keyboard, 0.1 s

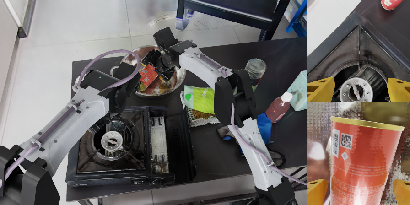R 0 771 677, -39 83 40, 76 53 -37, 74. L -163 646 386, -38 87 32, 66 1 76, 59. Camera 826, 0 83 56, 100 0 0

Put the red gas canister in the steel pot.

R> d2 r9 s3 x1 L> w1
